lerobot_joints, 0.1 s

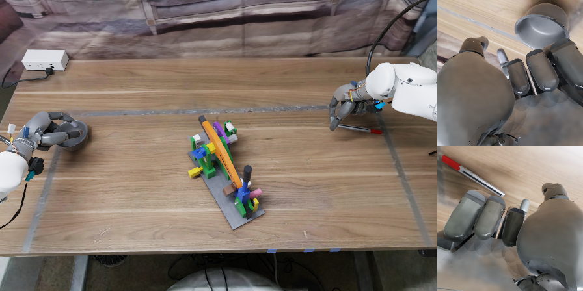R joints 28 -49 -110 -64 15 -9 32, 655 -326 79, -32 12 -94, -89 32 34, 28, tips -42 -143 236, -41 -183 236, -14 -141 137, 7 -140 130, 21 -146 122. L joints -11 77 108 -83 -45 -13 22, 631 407 113, 32 -61 -73, 78 61 -16, 20, tips -57 155 217, -58 184 218, -25 149 131, -6 151 126, 10 156 118. Camera 37 28 877, 57 -1 -82, -3 -100 0
{"right_j1.pos": 28.0, "right_j2.pos": -48.9, "right_j3.pos": -110.2, "right_j4.pos": -64.0, "right_j5.pos": 15.3, "right_j6.pos": -8.8, "right_j7.pos": 31.8, "right_grip.pos": 30, "right_thumb_x.pos": -42.3, "right_thumb_y.pos": -142.5, "right_thumb_z.pos": 235.5, "right_index_x.pos": -41.0, "right_index_y.pos": -182.7, "right_index_z.pos": 235.9, "right_middle_x.pos": -13.6, "right_middle_y.pos": -141.1, "right_middle_z.pos": 136.8, "right_ring_x.pos": 7.0, "right_ring_y.pos": -139.8, "right_ring_z.pos": 130.2, "right_little_x.pos": 20.8, "right_little_y.pos": -146.3, "right_little_z.pos": 122.0, "left_j1.pos": -10.9, "left_j2.pos": 76.7, "left_j3.pos": 108.1, "left_j4.pos": -82.7, "left_j5.pos": -44.9, "left_j6.pos": -12.8, "left_j7.pos": 21.7, "left_grip.pos": 22, "left_thumb_x.pos": -57.0, "left_thumb_y.pos": 155.2, "left_thumb_z.pos": 217.5, "left_index_x.pos": -57.8, "left_index_y.pos": 184.2, "left_index_z.pos": 218.0, "left_middle_x.pos": -24.9, "left_middle_y.pos": 149.4, "left_middle_z.pos": 130.6, "left_ring_x.pos": -5.8, "left_ring_y.pos": 150.9, "left_ring_z.pos": 125.7, "left_little_x.pos": 10.2, "left_little_y.pos": 155.9, "left_little_z.pos": 118.1}

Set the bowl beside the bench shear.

{"right_j1.pos": 27.8, "right_j2.pos": -49.6, "right_j3.pos": -111.7, "right_j4.pos": -65.0, "right_j5.pos": 11.1, "right_j6.pos": -8.4, "right_j7.pos": 27.1, "right_grip.pos": 29, "right_thumb_x.pos": -42.3, "right_thumb_y.pos": -142.5, "right_thumb_z.pos": 235.5, "right_index_x.pos": -41.1, "right_index_y.pos": -183.0, "right_index_z.pos": 235.9, "right_middle_x.pos": -13.6, "right_middle_y.pos": -141.1, "right_middle_z.pos": 136.7, "right_ring_x.pos": 7.0, "right_ring_y.pos": -139.8, "right_ring_z.pos": 130.1, "right_little_x.pos": 20.8, "right_little_y.pos": -146.2, "right_little_z.pos": 122.1, "left_j1.pos": -10.4, "left_j2.pos": 74.8, "left_j3.pos": 107.6, "left_j4.pos": -80.0, "left_j5.pos": -49.3, "left_j6.pos": -9.4, "left_j7.pos": 23.8, "left_grip.pos": 21, "left_thumb_x.pos": -57.1, "left_thumb_y.pos": 155.2, "left_thumb_z.pos": 217.5, "left_index_x.pos": -57.8, "left_index_y.pos": 184.2, "left_index_z.pos": 218.0, "left_middle_x.pos": -24.9, "left_middle_y.pos": 149.4, "left_middle_z.pos": 130.6, "left_ring_x.pos": -5.8, "left_ring_y.pos": 150.9, "left_ring_z.pos": 125.7, "left_little_x.pos": 10.2, "left_little_y.pos": 155.9, "left_little_z.pos": 118.1}
